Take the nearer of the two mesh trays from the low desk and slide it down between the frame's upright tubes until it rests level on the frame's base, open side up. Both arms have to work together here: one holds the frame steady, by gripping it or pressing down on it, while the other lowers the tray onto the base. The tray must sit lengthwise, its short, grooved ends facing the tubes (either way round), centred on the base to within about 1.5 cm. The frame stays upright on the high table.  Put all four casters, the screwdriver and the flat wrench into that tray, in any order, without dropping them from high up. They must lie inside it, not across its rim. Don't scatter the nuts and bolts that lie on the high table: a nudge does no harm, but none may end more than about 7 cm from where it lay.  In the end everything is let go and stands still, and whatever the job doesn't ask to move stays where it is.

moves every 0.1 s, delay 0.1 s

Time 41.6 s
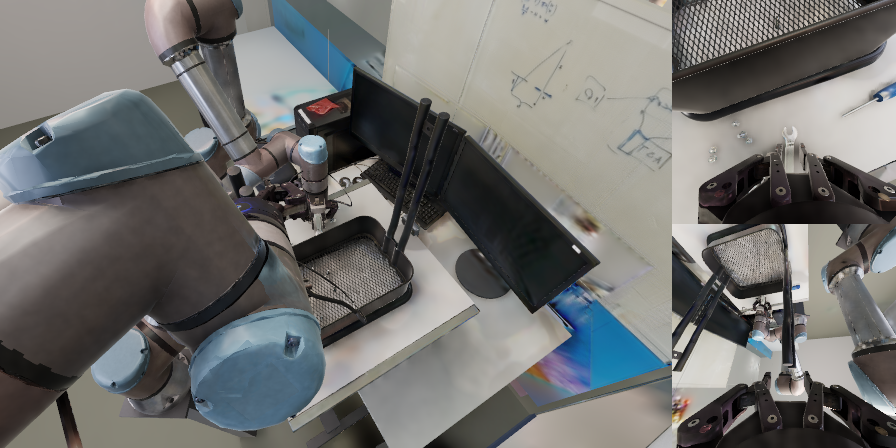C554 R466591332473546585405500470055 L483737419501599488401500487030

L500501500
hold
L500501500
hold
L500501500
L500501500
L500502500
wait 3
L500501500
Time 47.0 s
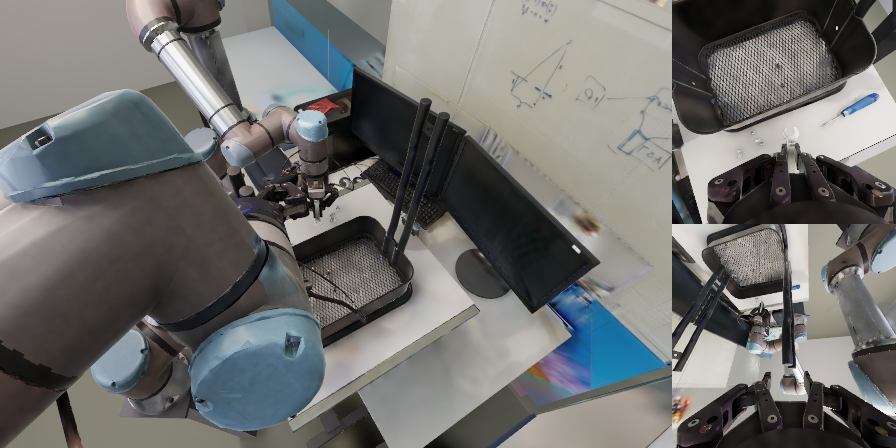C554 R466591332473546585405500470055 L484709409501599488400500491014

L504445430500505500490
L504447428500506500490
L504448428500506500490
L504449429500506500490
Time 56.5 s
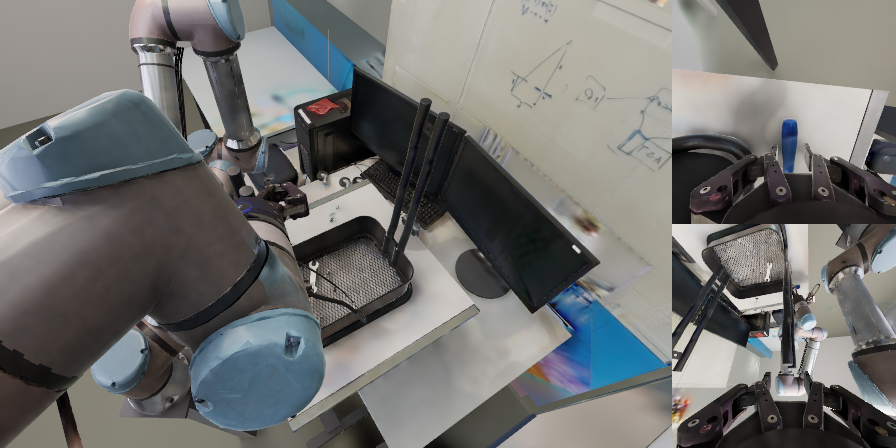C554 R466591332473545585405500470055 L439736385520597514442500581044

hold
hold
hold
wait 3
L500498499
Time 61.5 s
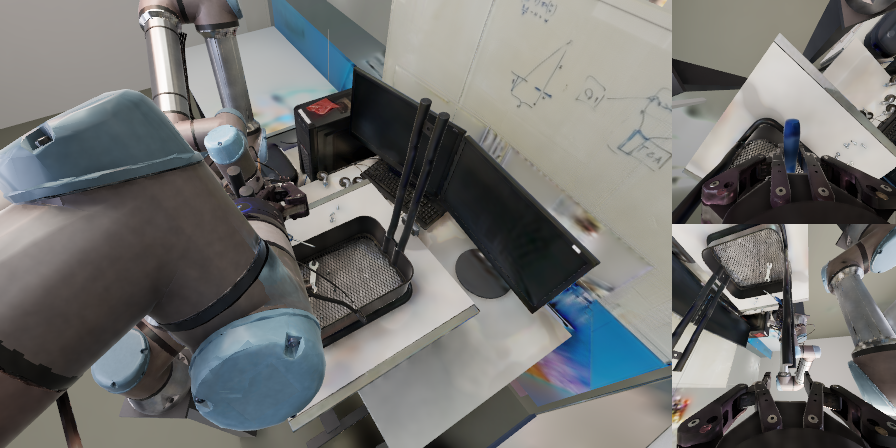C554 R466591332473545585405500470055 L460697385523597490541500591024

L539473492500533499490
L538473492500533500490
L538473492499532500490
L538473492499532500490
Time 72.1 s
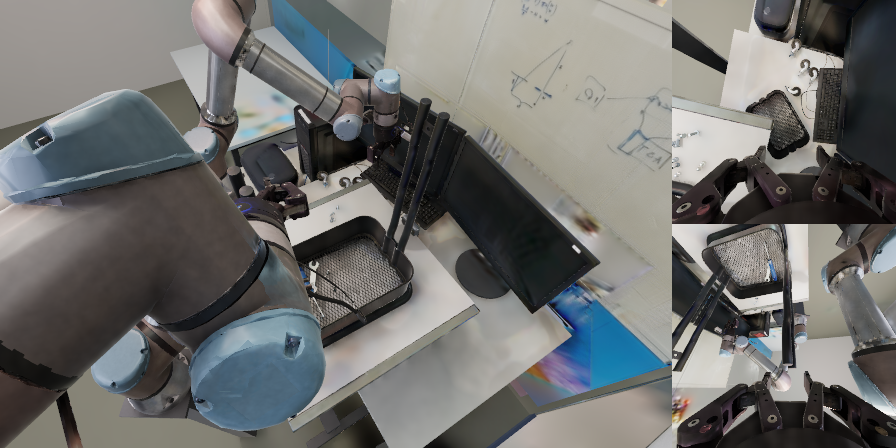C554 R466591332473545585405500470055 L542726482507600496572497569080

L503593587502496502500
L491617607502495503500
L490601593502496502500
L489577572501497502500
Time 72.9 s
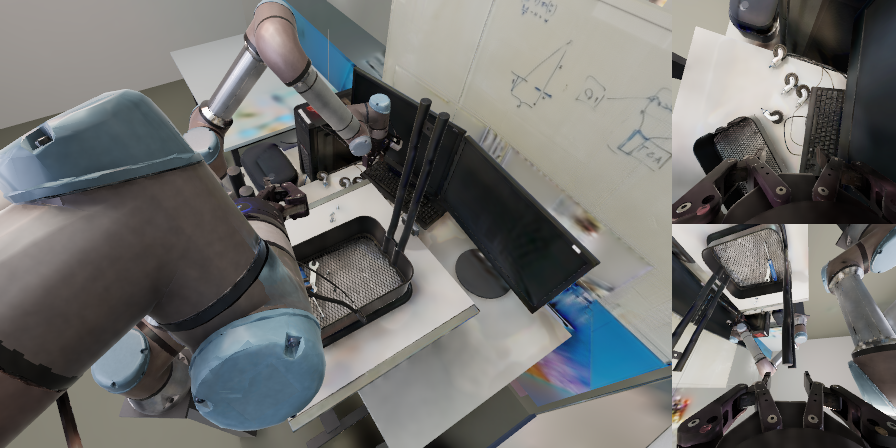C554 R466591332473545585405500470055 L537772523504600499568498573080

L459580564501497502500
L448589567501497502500
L439592566501496502500
L450574552500497502500
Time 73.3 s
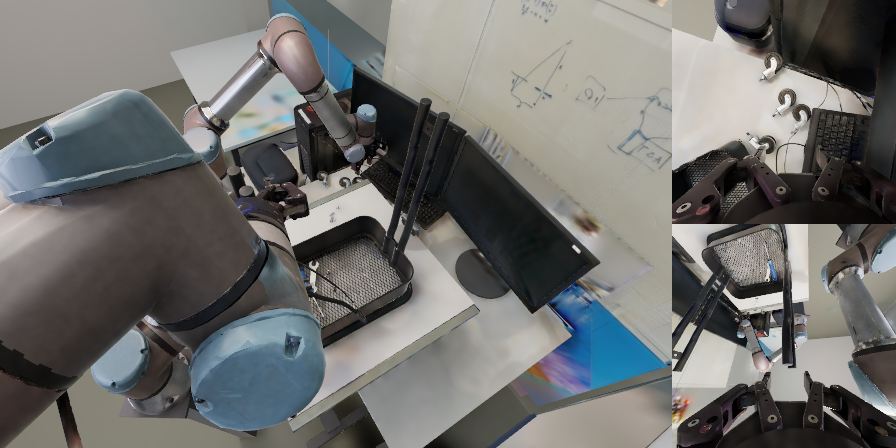C554 R466591332473545585405500470055 L526793539502600500566499575080

L446572549500497502500
L451562540500497502500
L459550531
L470535522
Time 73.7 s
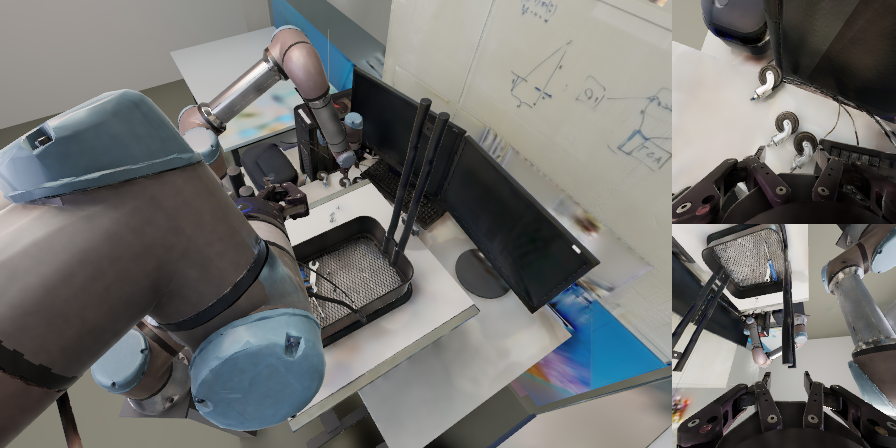C554 R466591332473545585405500470055 L513810550500600500564500577080

L482522514
L490512508
L495506505
L498503503
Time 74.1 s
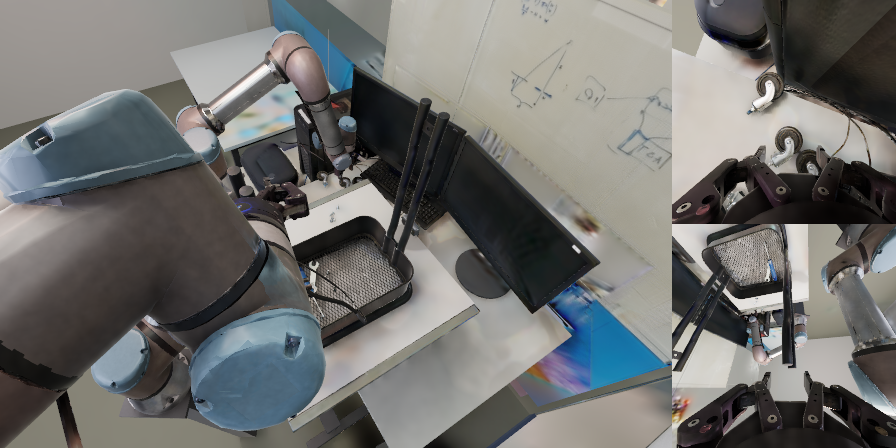C554 R466591332473545585405500470055 L509815553500600500563500577080

L499501503
L499501502
hold
hold
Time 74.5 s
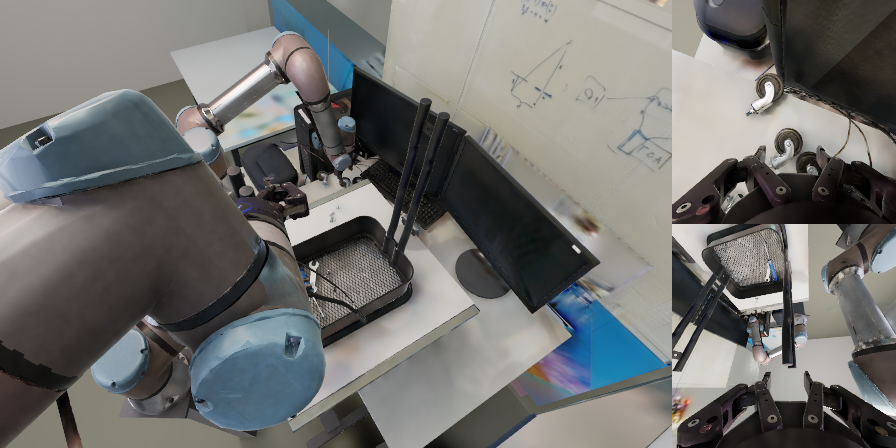C554 R466591332473545585405500470055 L508816554500600500563500577080

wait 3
L501515500
L502544500
L501558500
L501552500
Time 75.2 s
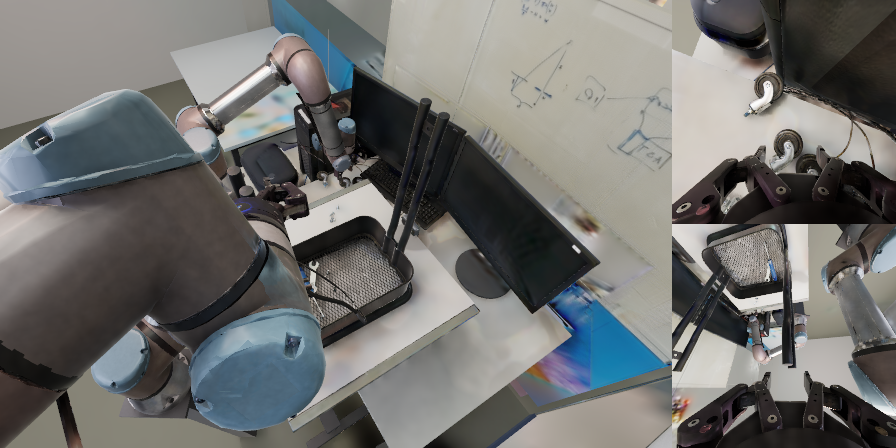C554 R466591332473545585405500470055 L509821554500600500563500577080

L500537499
L500522499
L500511499
L500505499
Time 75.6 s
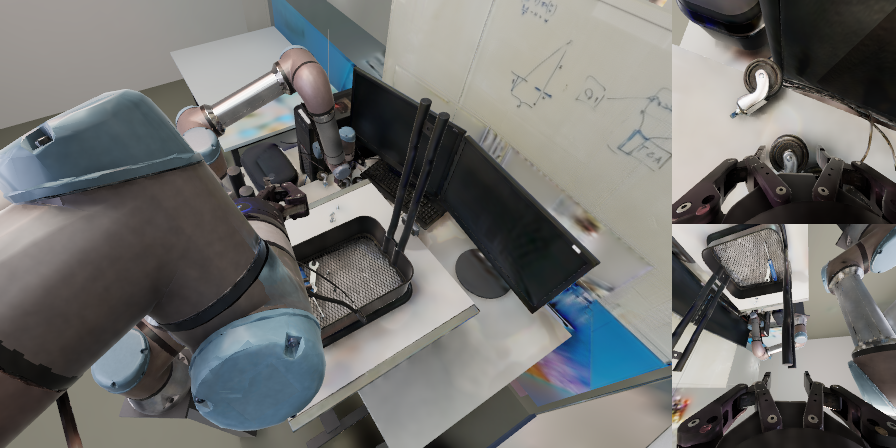C554 R466591332473545585405500470055 L509830554500600500563500577080

L500502499
hold
hold
hold
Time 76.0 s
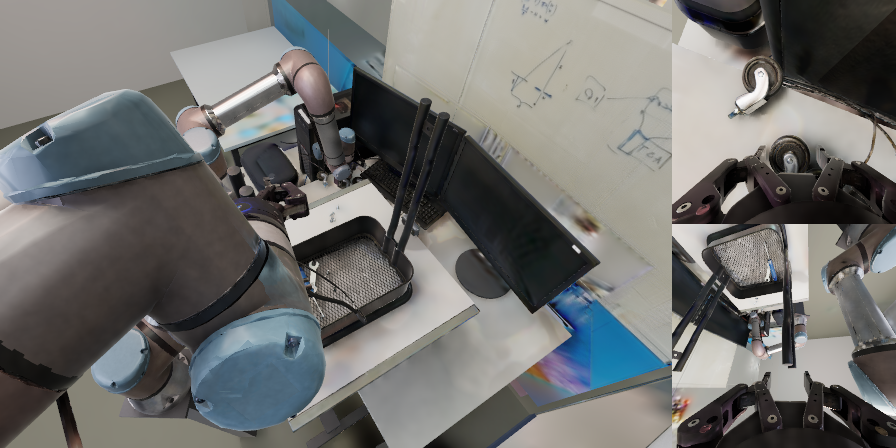C554 R466591332473545585405500470055 L509831554500600500563500577080

hold
L500499500500500500460
L500499500500500500460
L500499500500500500460
hold
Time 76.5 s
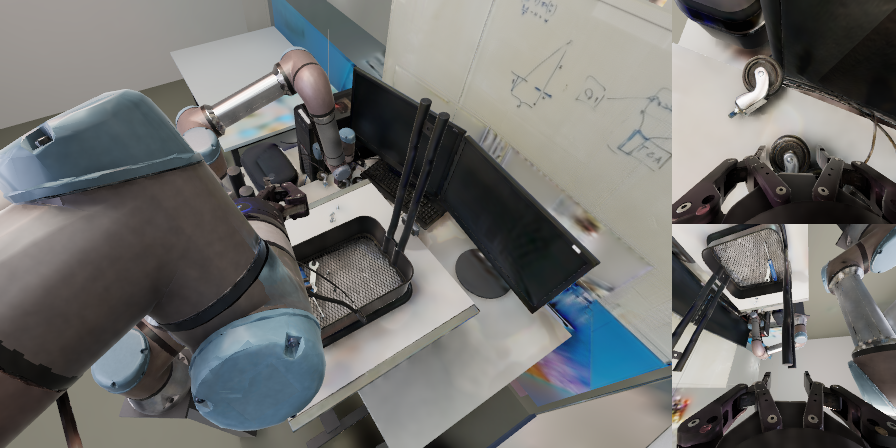C554 R466591332473545585405500470055 L508831554500600500563500577067

L501499501500500500460
L501499501500500500460
L501499501500500500460
L501499501500500500460
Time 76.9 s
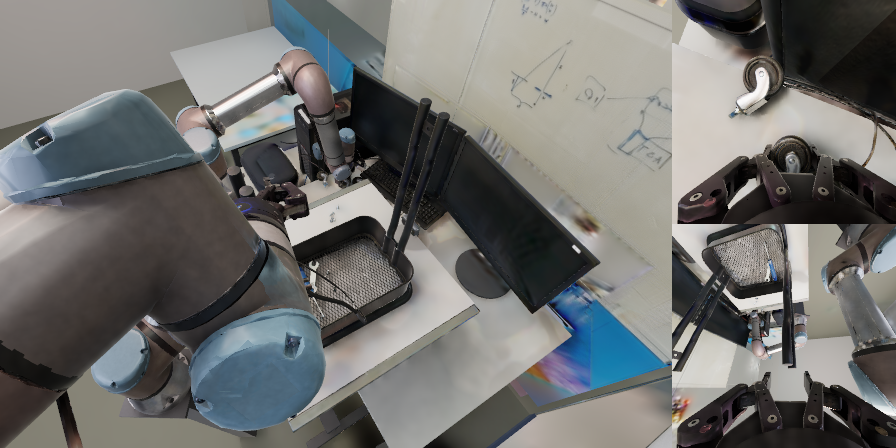C554 R466591332473545585405500470055 L508831554499600500563500577061

hold
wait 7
L499485499
L499470499
L496449489
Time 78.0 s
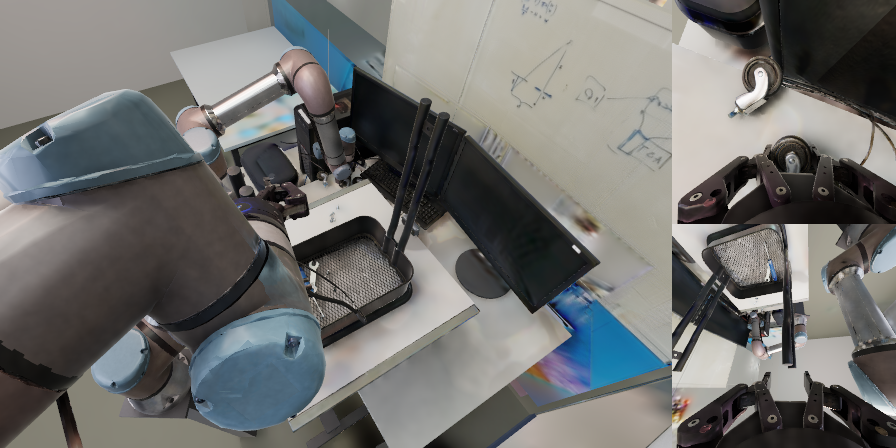C554 R466591332473545585405500470055 L509829554500600500563500577061

L493434480
L489426466500501500490
L485424454
L487442461
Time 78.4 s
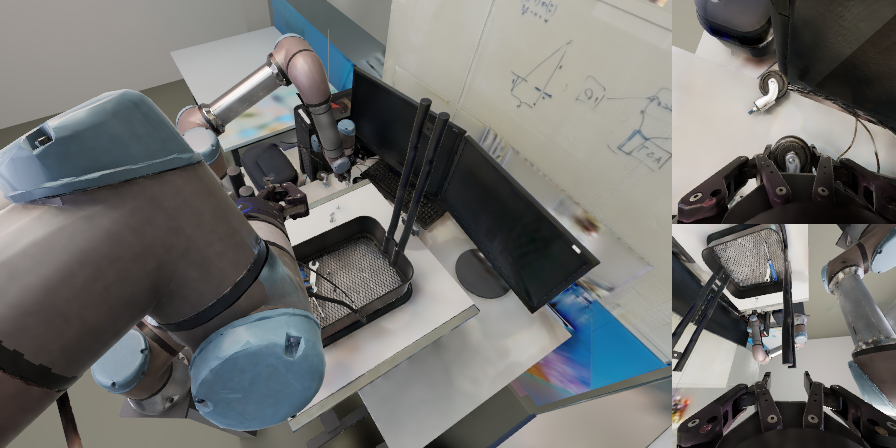C554 R466591332473545585405500470055 L507813549500600500563500577061

L485443456
L484442453500502500490
L482436447
L480431442
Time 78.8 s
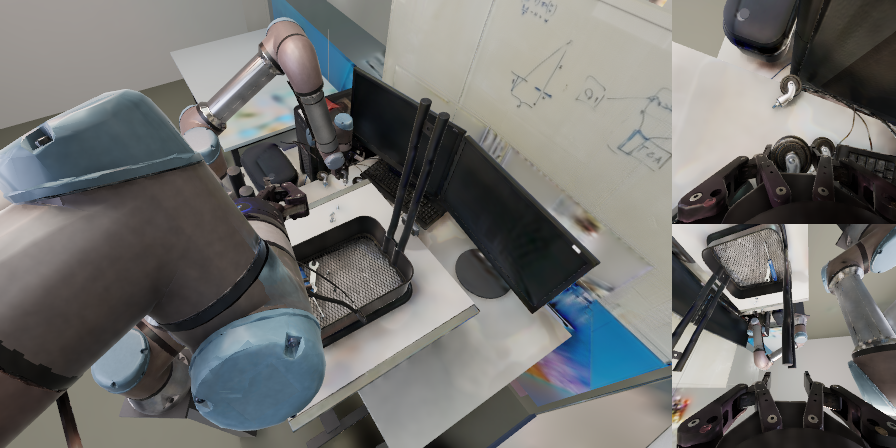C554 R466591332473545585405500470055 L504799538500600500564500577061

L484446454
L483445453
L483443452
L481437447500501500490
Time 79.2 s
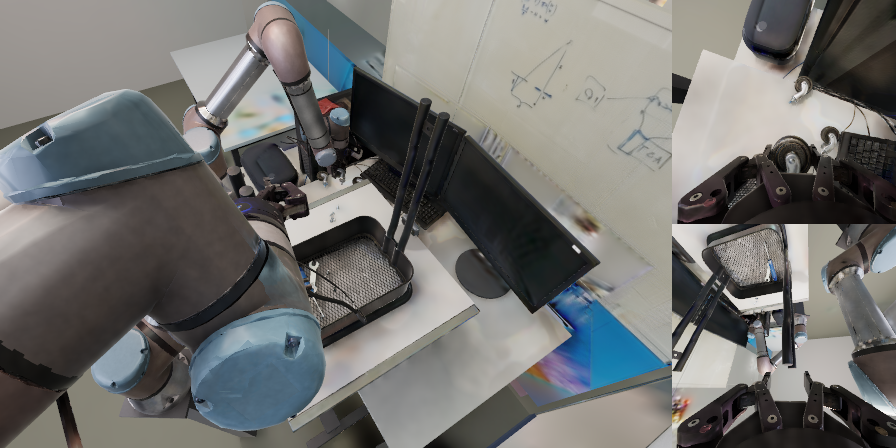C554 R466591332473545585405500470055 L500784526500600500565500576061

L480431442
L484446454
L483445453500502500490
L482443452
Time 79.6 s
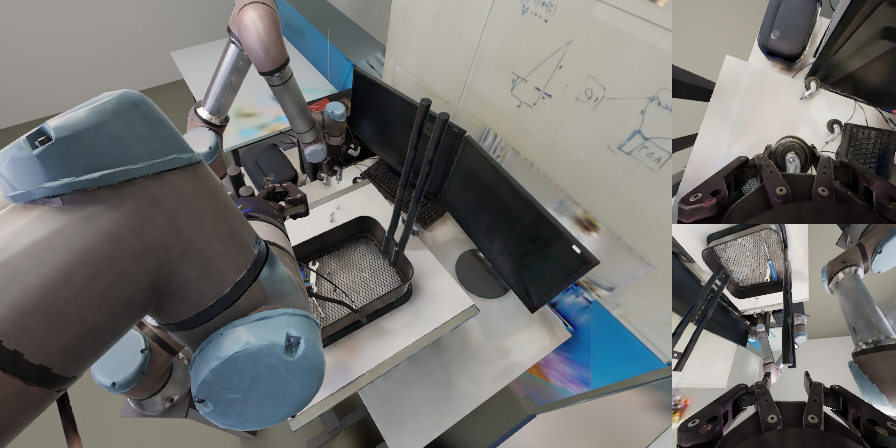C554 R466591332473545585405500470055 L496769514500600500565500576061

L481437447
L479432442
L483447455
L484446452500501500490
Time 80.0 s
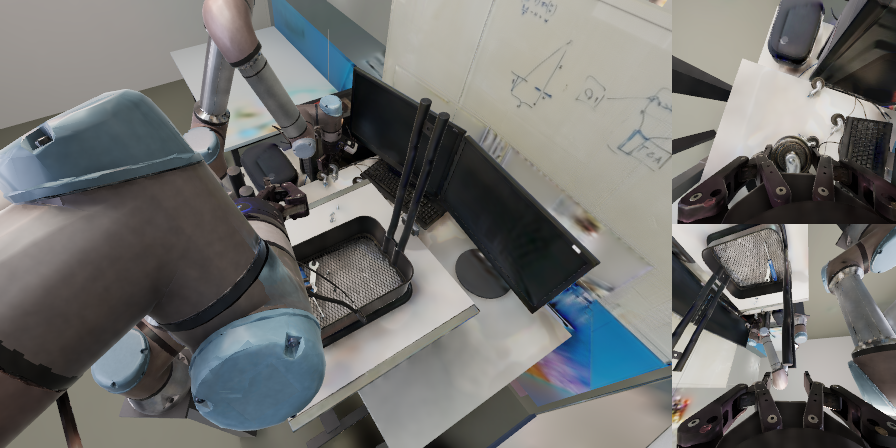C554 R466591332473545585405500470055 L492754502500600500566500575061

L484445450
L485441442500502500490
L486437436
L489451449
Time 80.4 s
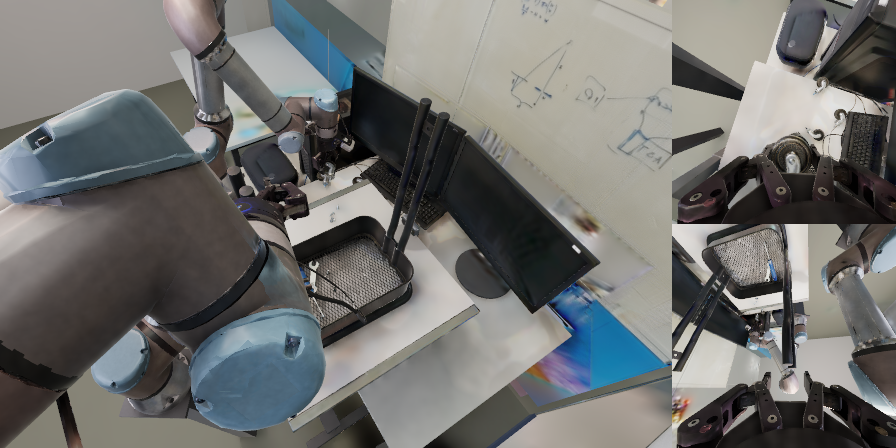C554 R466591332473545585405500470055 L489740489500600500567500574061

L491451446
L493451443
L496448434500501500490
L499445427
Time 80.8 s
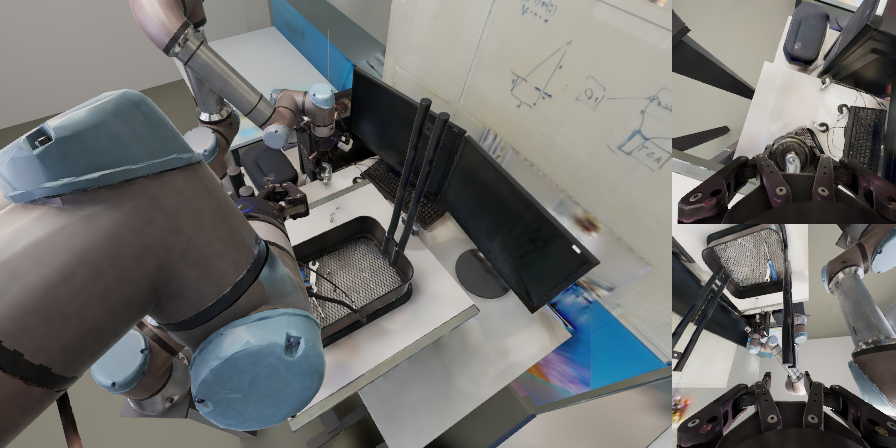C554 R466591332473545585405500470055 L487728476500600500568500574061

L500458442
L501458439500502500490
L503458436
L504454429
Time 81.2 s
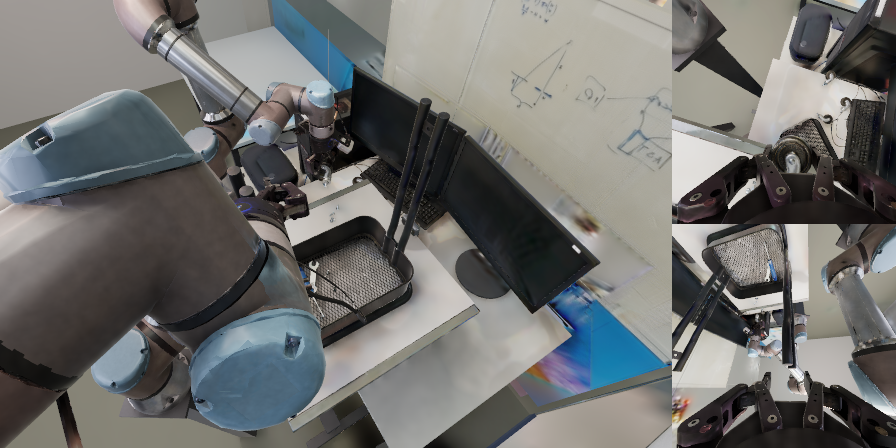C554 R466591332473545585405500470055 L487717461500600500568500573061

L505450423
L504460439
L504459437500501500490
L504458435
